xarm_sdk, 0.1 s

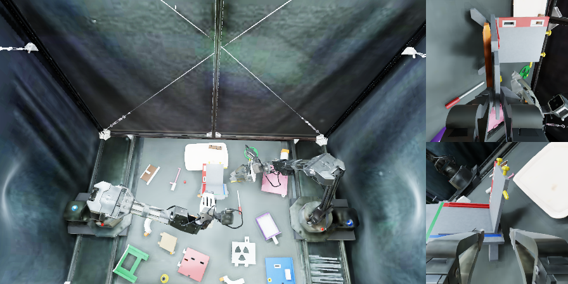R 183 -97 80, -14 92 -36, 74 -15 -66, 33. L 58 -8 152, 62 -33 -71, 75 -1 66, 5. Camera -212 12 1254, 44 -1 -90, 2 -100 2
right.set_servo_cartesian([183.1, -96.6, 80.4, -118.4, -41.3, 28.0])
right.set_gripper_position(431)
left.set_servo_cartesian([57.6, -7.5, 151.6, 136.9, 13.9, 76.6])
left.set_gripper_position(66)

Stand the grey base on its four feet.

right.set_servo_cartesian([189.0, -87.6, 80.3, -110.5, -38.1, 26.5])
right.set_gripper_position(419)
left.set_servo_cartesian([57.6, -7.5, 151.9, 136.9, 13.8, 76.6])
left.set_gripper_position(0)
